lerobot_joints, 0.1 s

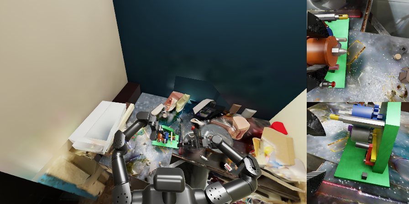R joints -81 -74 86 -101 -146 53 -18, 417 -177 96, 17 68 -71, 6 -72 -69, 69. L joints -93 21 -85 -63 2 -58 -81, 483 4 166, -4 -28 -96, 17 95 -28, 52. Camera -75 76 1192, 70 -1 -71, -2 -100 0
{"right_j1.pos": -81.1, "right_j2.pos": -73.8, "right_j3.pos": 86.4, "right_j4.pos": -101.3, "right_j5.pos": -146.0, "right_j6.pos": 52.9, "right_j7.pos": -17.5, "right_grip.pos": 66, "left_j1.pos": -93.5, "left_j2.pos": 20.6, "left_j3.pos": -84.7, "left_j4.pos": -62.7, "left_j5.pos": 1.8, "left_j6.pos": -58.2, "left_j7.pos": -80.6, "left_grip.pos": 49}

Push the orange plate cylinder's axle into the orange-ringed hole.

{"right_j1.pos": -81.1, "right_j2.pos": -73.8, "right_j3.pos": 86.4, "right_j4.pos": -101.3, "right_j5.pos": -146.0, "right_j6.pos": 52.9, "right_j7.pos": -17.5, "right_grip.pos": 66, "left_j1.pos": -93.6, "left_j2.pos": 19.8, "left_j3.pos": -84.6, "left_j4.pos": -60.8, "left_j5.pos": 1.8, "left_j6.pos": -59.2, "left_j7.pos": -80.6, "left_grip.pos": 10}
